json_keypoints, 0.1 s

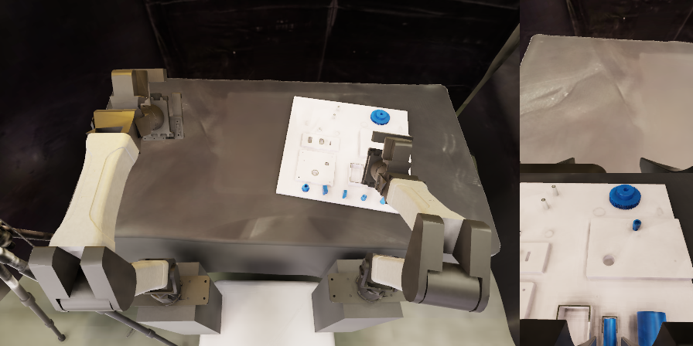R 295 -304 30, 69 -14 -71, -20 -98 0, 27. L 333 248 212, 72 0 -69, 0 -100 0, 73. Camera -145 14 821, 51 0 -86, -1 -100 -1
{"right": {"points": [211.9, -286.6, 115.7, 299.3, -280.7, 30.4, 289.8, -326.8, 30.4]}, "left": {"points": [246.9, 247.7, 295.5, 333.6, 201.2, 212.5, 333.3, 294.4, 212.3]}}

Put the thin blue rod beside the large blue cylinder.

{"right": {"points": [209.7, -286.5, 118.6, 296.9, -282.3, 33.4, 287.9, -325.2, 33.4]}, "left": {"points": [247.0, 247.7, 295.6, 333.6, 201.2, 212.4, 333.3, 294.3, 212.2]}}
